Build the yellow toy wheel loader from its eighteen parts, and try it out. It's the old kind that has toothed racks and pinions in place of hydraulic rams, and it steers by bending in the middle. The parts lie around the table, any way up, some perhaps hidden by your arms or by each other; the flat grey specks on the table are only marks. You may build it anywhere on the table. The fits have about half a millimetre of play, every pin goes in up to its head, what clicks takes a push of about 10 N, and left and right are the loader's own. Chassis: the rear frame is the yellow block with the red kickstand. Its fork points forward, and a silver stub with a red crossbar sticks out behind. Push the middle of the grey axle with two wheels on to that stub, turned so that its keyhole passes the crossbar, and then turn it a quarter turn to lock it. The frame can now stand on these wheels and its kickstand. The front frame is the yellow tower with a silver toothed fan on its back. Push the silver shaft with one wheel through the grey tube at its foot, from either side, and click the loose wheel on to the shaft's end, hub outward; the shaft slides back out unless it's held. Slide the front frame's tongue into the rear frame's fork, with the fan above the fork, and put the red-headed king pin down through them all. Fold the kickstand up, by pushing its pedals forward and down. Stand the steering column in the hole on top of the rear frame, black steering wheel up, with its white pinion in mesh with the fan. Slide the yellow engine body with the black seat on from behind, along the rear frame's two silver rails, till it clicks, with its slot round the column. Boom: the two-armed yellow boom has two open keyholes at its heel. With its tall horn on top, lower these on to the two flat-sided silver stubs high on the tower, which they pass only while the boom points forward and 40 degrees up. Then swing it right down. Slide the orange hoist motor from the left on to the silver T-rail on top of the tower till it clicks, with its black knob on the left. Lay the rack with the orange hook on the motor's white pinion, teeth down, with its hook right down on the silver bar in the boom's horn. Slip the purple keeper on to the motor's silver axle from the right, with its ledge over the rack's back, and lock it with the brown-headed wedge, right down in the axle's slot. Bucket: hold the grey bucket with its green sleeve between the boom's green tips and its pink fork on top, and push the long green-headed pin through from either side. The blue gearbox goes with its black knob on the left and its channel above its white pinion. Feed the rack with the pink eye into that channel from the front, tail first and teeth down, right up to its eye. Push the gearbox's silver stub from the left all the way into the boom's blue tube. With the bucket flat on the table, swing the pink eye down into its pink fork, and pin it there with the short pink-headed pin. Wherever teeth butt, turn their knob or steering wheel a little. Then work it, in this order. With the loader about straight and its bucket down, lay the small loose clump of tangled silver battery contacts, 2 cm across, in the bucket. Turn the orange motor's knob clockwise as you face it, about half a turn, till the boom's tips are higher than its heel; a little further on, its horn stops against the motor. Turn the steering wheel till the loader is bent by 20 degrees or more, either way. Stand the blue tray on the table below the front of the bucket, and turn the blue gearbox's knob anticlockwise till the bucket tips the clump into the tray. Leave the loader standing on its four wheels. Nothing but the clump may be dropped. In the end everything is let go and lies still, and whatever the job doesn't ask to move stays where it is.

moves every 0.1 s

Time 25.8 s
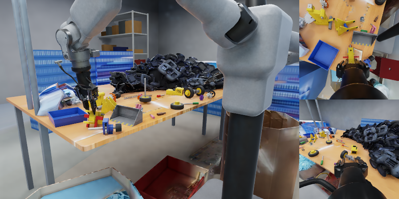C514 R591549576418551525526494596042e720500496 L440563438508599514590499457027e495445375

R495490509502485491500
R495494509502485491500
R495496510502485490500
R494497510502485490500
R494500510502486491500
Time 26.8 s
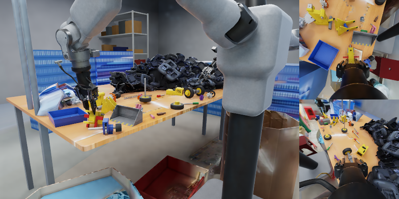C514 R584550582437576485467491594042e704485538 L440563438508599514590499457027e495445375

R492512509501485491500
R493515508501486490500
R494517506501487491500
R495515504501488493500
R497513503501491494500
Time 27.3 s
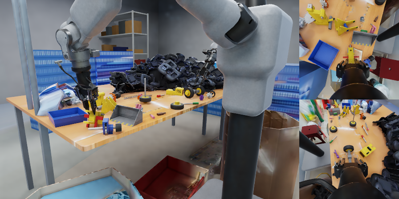C514 R581557584454585473444496583042e690479553 L440563438508599514590499457027e495445375

R496510501501495496500
R496508498500497498500
R497508497
R497507498500499499500
R497507498500498499500
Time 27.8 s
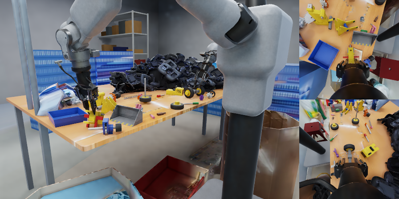C514 R580561583458586471440497580042e686478556 L440563438508599514590499457027e495445375

R496506498
R497504499
R498502499
hold
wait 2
R496505498500499499500
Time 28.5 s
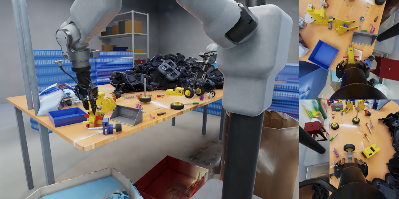C514 R579562583459586471439497579042e685477557 L440563438508599514590499457027e495445375

R494509497499499498500
R496507498
R498506499
R497507499
R496508497
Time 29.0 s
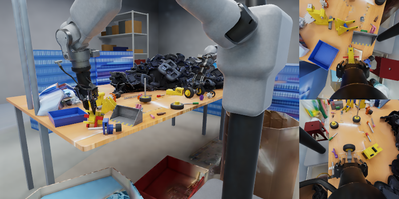C514 R577566582460587470439499579042e682477559 L440563438508599514590499457027e495445375

R498504498
R498504498
R497505497
R497507496
R497506496
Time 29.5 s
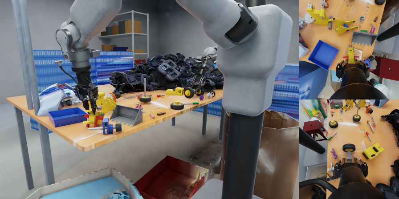C514 R576569582460587470439499579042e681477560 L440563438508599514590499457027e495445375

R498503497500499500460
R499500498500499500460
R499500498500500500469
R499500499500500500477
R499500499500500500477
R500500498499500500477
hold
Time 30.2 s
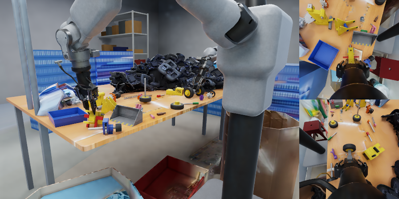C514 R575569581460587470439499579024e680477560 L440563438508599514590499457027e495445375

hold
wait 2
R500495499
R499491499
R495479499499498499490
R491469497498497498490
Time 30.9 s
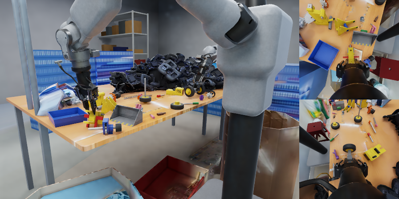C514 R576565579463587467437503578024e679476561 L440563438508599514590499457027e495445375

R478472492497497498490
R471482487496496497490
R473489486496496496490
R472492488497497496490
R471495486496497496490
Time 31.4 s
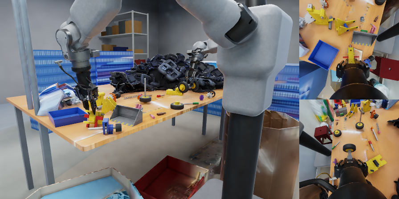C514 R562558572471586458433513573024e665472567 L440563438508599514590499457027e495445375

R473496485497496497490
R473496487497497497490
R471496485497497497490e463488507
R476497488498498498490e470488504
R477498490499498498490
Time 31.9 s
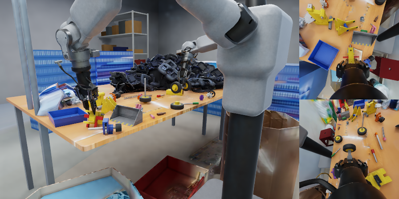C514 R549557564479585452429521568024e647469571 L440563438508599514590499457027e495445375

R473498488498497497490
R471497484498496497490
R471498486498497497490
R470500485497497497490
R468501483497497497490e455494495
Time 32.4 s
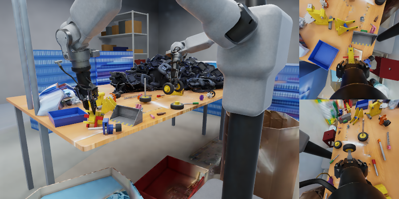C514 R535557555487583446426529561024e629468572 L440563438508599514590499457027e495445375

R480500491e471491495
R485504497500498498490
R484507496499497498490
R482508490498497498490
R486506494498498498490
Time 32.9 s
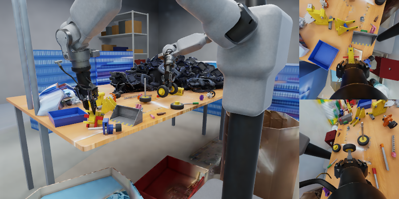C514 R527561550494582443425534557024e614468569 L440563438508599514590499457027e495445375

R490502498e482497495
R494504500e489495496
R498506504
R499507502
R499506500
